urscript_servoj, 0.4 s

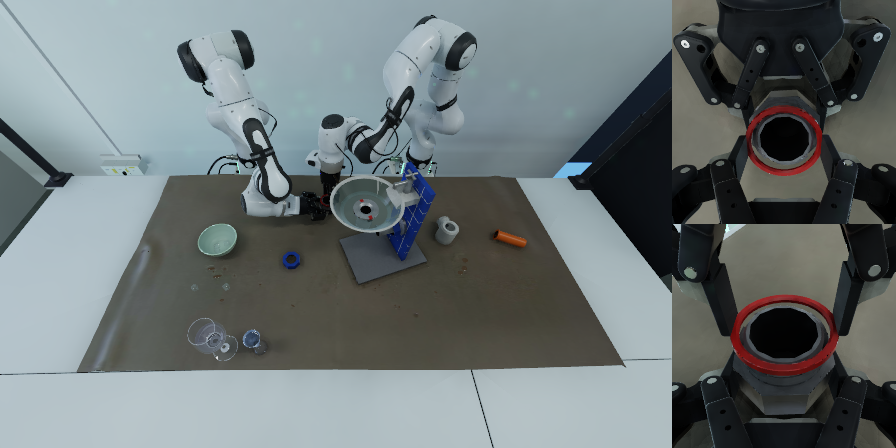R joints 5 14 18 -140 79 117 -151, 327 -38 17, -34 84 -42, 93 37 -1, 67. L joints -34 5 -26 -128 5 136 12, 326 -32 59, 4 -3 -100, -94 -34 -2, 66. Camera 1044 -33 878, -59 3 -81, 2 100 2
servoj([0.0824, 0.2463, 0.3202, -2.4455, 1.3777, 2.0501, -2.6270]) # right
rq_move(59) # right
servoj([-0.5870, 0.0952, -0.4480, -2.2276, 0.0822, 2.3706, 0.2117]) # left
rq_move(63) # left

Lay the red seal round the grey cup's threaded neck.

rq_move(176) # right
servoj([-0.5893, 0.1665, -0.4441, -2.1815, 0.0890, 2.3602, 0.2161]) # left
rq_move(180) # left
